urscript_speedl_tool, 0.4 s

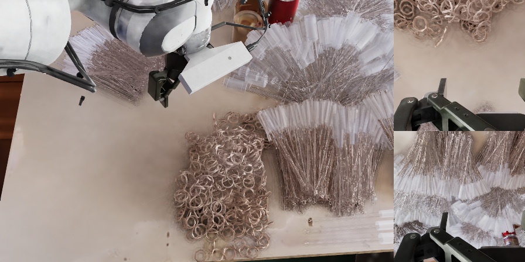R 443 501 354, 1 89 46, -100 3 -2, 88. L -26 753 564, -4 100 0, -80 -3 -60, 88. Camera 890, 0 85 53, 100 0 0

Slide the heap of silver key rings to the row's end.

speedl(in_tool([0.000, 0.000, 0.000, 0.00, 0.00, 0.00]), a=5) # right
rq_move(0) # right
speedl(in_tool([0.111, -0.028, -0.002, 0.00, -0.02, -0.44]), a=5) # left
rq_move(1) # left
